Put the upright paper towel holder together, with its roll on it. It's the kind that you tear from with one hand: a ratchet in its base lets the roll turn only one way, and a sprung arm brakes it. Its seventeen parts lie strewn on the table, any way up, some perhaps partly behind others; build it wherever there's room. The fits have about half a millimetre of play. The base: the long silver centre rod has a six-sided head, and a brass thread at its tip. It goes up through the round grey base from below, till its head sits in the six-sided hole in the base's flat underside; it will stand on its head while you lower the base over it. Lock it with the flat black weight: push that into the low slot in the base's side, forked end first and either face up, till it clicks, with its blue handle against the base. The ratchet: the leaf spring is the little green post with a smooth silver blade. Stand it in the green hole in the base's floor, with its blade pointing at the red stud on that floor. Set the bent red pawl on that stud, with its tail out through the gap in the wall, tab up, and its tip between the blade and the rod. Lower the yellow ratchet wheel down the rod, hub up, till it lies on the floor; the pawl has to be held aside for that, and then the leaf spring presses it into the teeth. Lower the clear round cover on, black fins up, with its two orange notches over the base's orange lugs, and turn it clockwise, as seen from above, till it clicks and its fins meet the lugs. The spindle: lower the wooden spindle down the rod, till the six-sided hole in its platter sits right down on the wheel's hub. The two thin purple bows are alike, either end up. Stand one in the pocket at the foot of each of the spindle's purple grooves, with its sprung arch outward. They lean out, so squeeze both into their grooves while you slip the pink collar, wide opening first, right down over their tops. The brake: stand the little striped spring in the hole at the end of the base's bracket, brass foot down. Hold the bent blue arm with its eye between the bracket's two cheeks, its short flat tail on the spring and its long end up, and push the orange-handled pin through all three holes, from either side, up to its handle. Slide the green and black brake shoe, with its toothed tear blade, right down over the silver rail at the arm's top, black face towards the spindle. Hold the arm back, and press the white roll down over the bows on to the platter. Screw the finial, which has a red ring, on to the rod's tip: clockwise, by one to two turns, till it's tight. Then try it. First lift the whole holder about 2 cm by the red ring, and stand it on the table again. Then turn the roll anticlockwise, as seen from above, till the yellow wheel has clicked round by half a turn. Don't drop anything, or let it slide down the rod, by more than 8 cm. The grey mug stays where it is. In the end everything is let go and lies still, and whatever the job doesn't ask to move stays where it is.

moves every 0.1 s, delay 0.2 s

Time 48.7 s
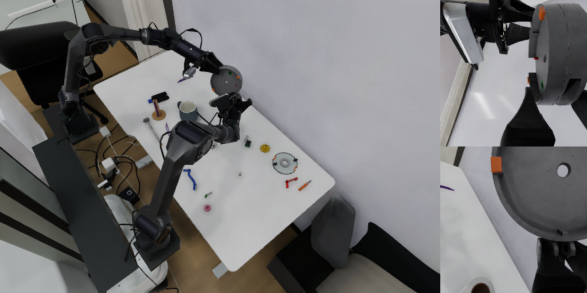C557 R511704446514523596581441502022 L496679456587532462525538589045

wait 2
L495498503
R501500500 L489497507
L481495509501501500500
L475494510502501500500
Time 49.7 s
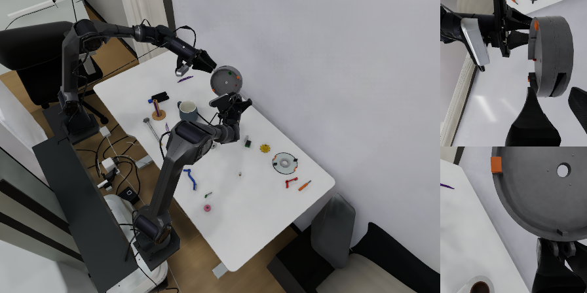C557 R512705445517526595578438503022 L487679457584536460529532590035

R542539449460516486490 L479555462526528505500
R533543440455513490490 L478559461526530506500
R515543433453507497490 L474562463526532506500
R503540432455503501490 L471563465526534506500
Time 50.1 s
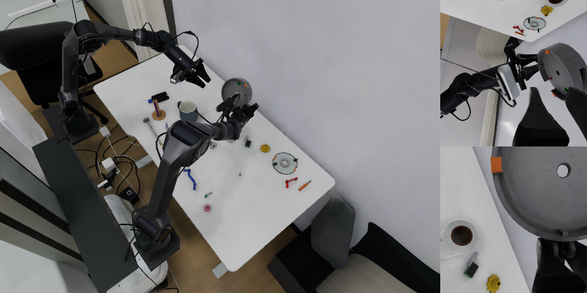C557 R525714432538554575567428518022 L480693446569553451553510584034

R498528450468501504490 L479545477517524504500
R487523451470495508490 L475544479516526503500
R476521447468493512490 L471547479518531503500
R461517444467487517490 L461555476522540504500
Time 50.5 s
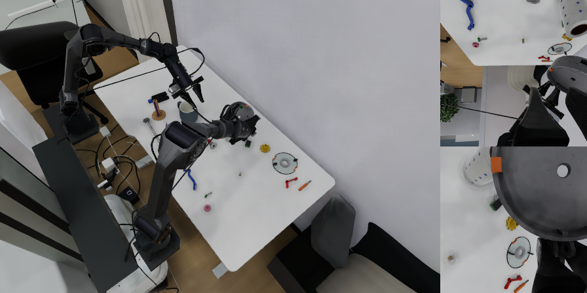C557 R524724414538580547567441545022 L473708436550568446576495565034

R450515443468483522490 L455559475523544505500
R439508451474479526490 L450558480522548505500
R432502457479476529490 L448556485521550505500
R437498466485478527490 L446552491519553505500
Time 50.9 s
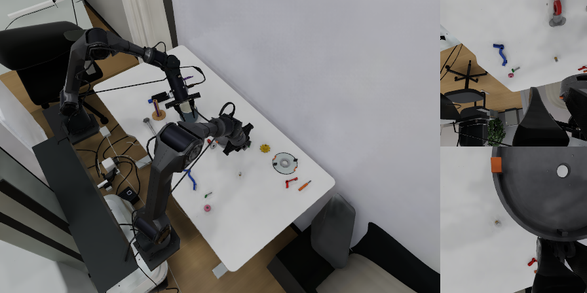C557 R511727398515596523565473571022 L460724428522583448597487521034

R444496471488480525490 L445549495517555505500
R463498479492488517490 L446545501515557506500
R478500485494494511490 L447541505514558507500
R489502489496498507490 L451536510512558509500
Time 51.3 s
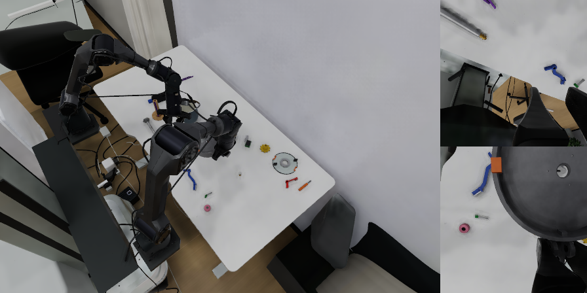C557 R495724391490599513552494585022 L443739425491592462591493460034

R492503490496499505490 L453532514510558510500
R492503490496499505490 L458527518508558512500
R492503490496499505490 L461523522507558513500
R493503491496499504490 L466519524506558514500
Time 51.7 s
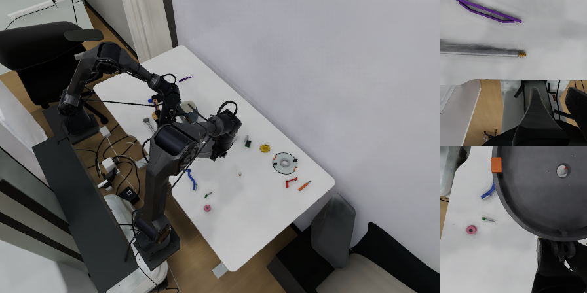C557 R494724391488598513552495586022 L428748428466593488549506413034

R495503494497499503490 L470516526505557516500
R497503497 L476513526505557518500
R499502498 L480510527505556519500
R500502499 L486507526504555521500
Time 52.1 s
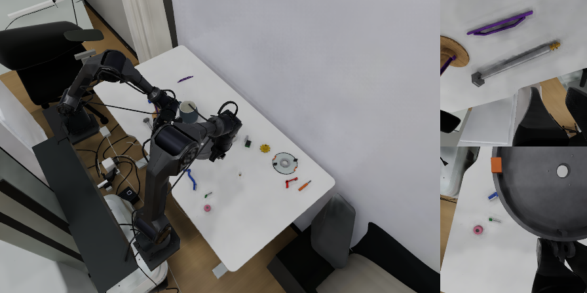C557 R493724389484598510551499586022 L419753435455587519486514402034

R500502500 L491506526504554522500
L495504522504547520500
L497503518504539518500
L498503512503524512500
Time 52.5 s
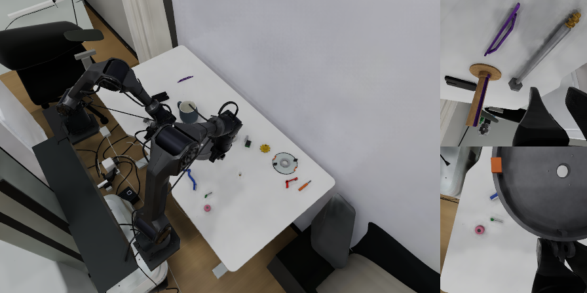C557 R493724389484598509551500586022 L417754443459577548431508428034

L497503507502512508500
L495502505502504505500
L494502503501501503500
L494503503501501503500
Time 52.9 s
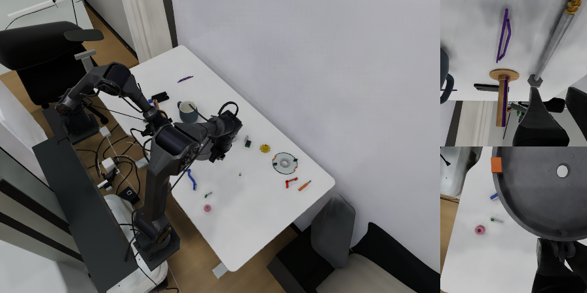C557 R493724389484598509551500586022 L417754445463574557418503443034

L495503503501501503500
L496502502
L497501501
hold
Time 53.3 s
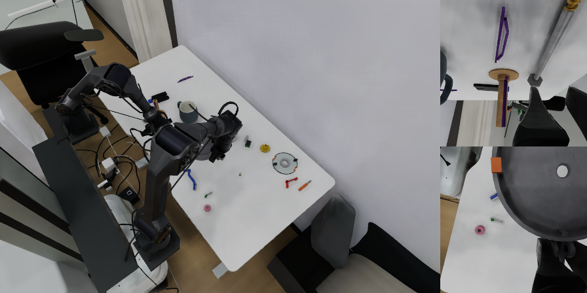C557 R493724389484598509551500586022 L416754446463573558417502444034

hold
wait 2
L499507502
L497515504499499499500
L495522507
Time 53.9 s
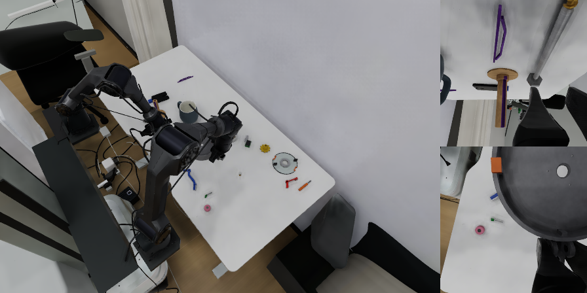C557 R493724389484598509551500586022 L416755446462572558417501444034

L496525507498498498500
L497524507498498497500
L498520507499498497500
L499516506499498497500
